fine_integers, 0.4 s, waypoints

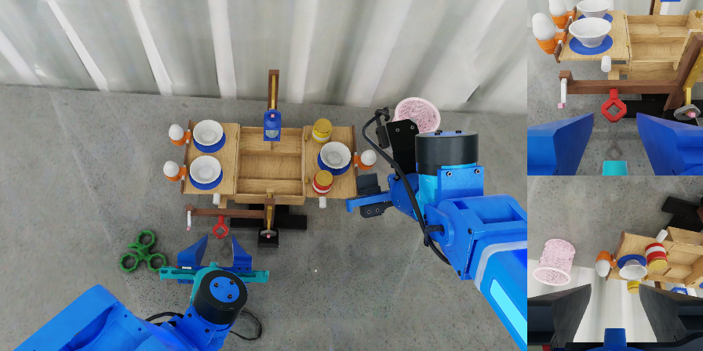R 416 -186 204, 57 12 -81, -21 98 0, 54. L 355 76 85, 86 -3 -51, -3 -100 0, 44. Camera 145 4 802, 42 0 -91, 1 -100 1
41553,-18646,20429,-2697,25091,868,5358,35473,7619,8488,27143,-455,15514,4382

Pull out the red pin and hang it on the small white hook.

40662,-19196,20350,-3120,25125,989,5436,35542,7682,8589,27121,-423,15659,4292
